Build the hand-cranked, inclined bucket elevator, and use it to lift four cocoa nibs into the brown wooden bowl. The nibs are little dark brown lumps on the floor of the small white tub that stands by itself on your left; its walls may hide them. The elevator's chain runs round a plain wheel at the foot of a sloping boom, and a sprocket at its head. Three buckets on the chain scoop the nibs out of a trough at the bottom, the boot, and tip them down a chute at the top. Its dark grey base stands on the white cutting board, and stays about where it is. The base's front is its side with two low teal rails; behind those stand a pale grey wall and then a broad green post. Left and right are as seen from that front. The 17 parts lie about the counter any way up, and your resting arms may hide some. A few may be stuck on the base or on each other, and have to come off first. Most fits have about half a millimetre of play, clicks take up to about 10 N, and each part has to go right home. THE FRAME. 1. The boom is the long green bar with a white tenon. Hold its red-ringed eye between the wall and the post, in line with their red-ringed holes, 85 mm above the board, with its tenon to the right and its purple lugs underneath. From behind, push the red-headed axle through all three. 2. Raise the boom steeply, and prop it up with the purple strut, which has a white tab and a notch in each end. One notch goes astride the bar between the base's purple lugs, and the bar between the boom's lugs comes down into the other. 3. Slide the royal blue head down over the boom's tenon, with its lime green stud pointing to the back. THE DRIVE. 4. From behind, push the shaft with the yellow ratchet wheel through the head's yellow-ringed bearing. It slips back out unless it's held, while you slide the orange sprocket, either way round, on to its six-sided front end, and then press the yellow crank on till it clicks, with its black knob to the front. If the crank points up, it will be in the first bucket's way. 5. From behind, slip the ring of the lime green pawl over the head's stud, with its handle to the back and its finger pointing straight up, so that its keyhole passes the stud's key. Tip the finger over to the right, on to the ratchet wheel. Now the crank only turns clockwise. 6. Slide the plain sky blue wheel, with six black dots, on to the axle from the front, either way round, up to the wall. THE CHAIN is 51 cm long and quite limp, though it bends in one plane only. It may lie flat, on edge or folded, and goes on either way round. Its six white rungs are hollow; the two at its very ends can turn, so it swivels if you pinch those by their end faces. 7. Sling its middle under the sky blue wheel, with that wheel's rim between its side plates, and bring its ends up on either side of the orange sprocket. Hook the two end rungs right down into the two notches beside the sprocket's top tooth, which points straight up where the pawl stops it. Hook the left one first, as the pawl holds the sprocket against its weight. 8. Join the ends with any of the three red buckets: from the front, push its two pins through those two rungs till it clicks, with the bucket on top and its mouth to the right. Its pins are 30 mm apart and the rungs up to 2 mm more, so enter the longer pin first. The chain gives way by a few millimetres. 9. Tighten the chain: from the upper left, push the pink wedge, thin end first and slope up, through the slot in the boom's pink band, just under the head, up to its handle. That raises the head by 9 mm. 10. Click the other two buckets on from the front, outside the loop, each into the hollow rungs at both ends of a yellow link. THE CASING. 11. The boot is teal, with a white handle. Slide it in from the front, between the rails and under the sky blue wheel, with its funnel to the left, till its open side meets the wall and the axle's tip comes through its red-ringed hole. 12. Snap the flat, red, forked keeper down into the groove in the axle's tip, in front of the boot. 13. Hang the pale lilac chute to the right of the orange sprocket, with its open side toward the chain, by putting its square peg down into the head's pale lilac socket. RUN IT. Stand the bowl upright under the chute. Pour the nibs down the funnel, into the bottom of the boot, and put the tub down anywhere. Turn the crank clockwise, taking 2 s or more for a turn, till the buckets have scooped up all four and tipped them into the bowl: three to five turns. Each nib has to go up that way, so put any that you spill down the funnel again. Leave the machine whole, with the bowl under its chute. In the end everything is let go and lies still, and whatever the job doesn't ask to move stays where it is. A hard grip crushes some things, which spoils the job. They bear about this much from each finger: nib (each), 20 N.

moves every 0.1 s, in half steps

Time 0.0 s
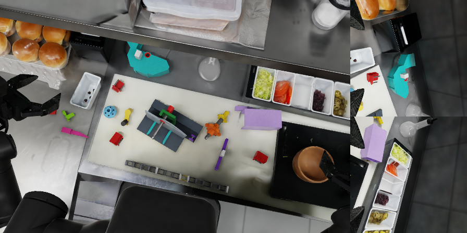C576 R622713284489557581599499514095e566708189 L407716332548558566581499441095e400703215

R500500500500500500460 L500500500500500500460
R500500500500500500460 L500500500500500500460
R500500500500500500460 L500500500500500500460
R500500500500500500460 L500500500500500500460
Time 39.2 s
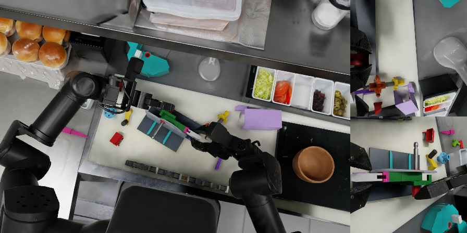C576 R518754296442574535551500586026e575705194 L500755322574568499563431463020e403692267

L498502498498500500513
L498500500500500500511
L500498502500500500505
hold
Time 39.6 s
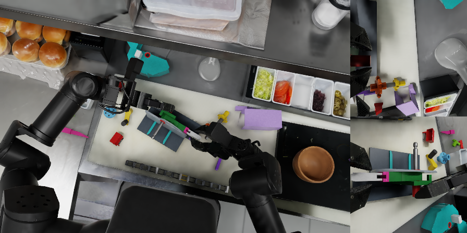C576 R518754296442574535551500586026e575705194 L499756322573568499563432463031e403692267

hold
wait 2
R507492494 L494492499
R514482491 L485486499
R520478489 L478482503
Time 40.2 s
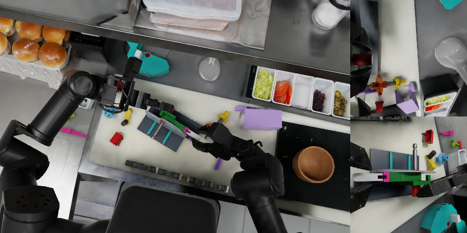C576 R519752295442573535551500586026e576705193 L498754322573568498563431463032e402691267

R520478489 L478482503
R520480487 L478482503
R520480487 L478482503
R518482488 L480484502
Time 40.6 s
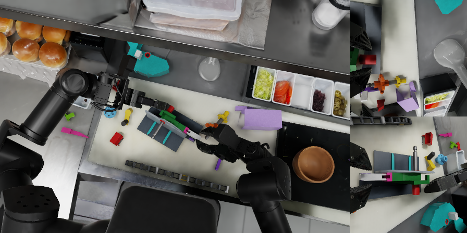C576 R522747293442573535551500586026e578703191 L494750322573568498563431463032e399690267

R511490493500500500510 L488492503
R505498497500498500510 L496498501
R502502498500498500508
hold
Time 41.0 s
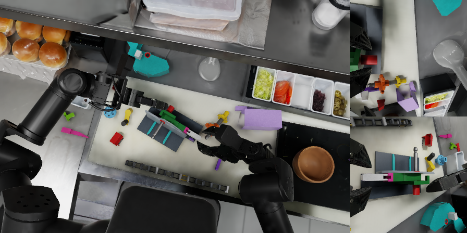C576 R523747293441573534551500586036e579703191 L493750322573568498563431463032e398689266

hold
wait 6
L482496504e490492500
L445488512e466472501
L402476522498500498500e441448503
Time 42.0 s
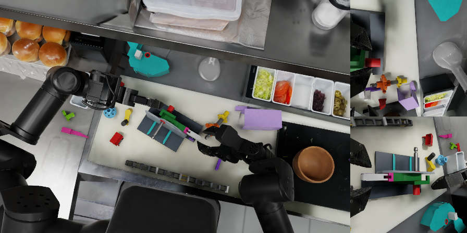C576 R523747293441573534551500586036e579703191 L487747323574567498561430463032e394686266

L377464527e433432501
L380462524498498500500e438432497
L418472516e458452495
L461492507e483480496
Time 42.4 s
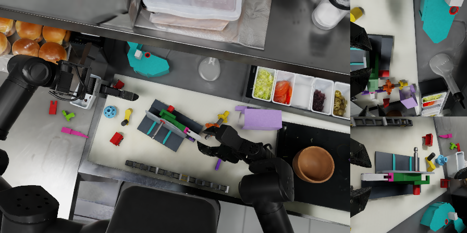C576 R523747293441573534551500586036e579703191 L467741327575566498561430464032e384675266

L492500500
hold
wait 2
L500500500500500498500e500500498
L500500500499500494500e498498498
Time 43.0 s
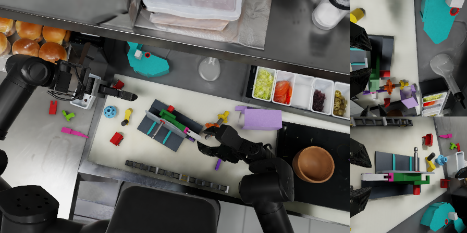C576 R523747293441573534551500586036e579703191 L467740327576565497560429465032e383674266

L500500498498500492500e494492499
L493502495498502490500e492486500
L488498492497504486500e490484502
L484498491495504485500e490482502
